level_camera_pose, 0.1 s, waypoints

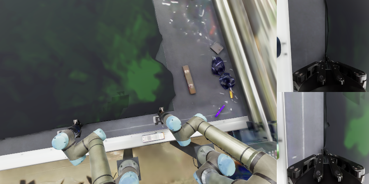R 254 1032 39, -4 97 23, -14 -23 96, 9. L -350 1033 -51, -3 97 23, -15 -23 96, 9. Camera 1057, 8 98 20, 100 -8 0
R563758260496597523486477596009 L413758237497597523485477596009

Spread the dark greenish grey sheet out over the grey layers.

R564758259496597523486477596034 L412758238497597523485477596036
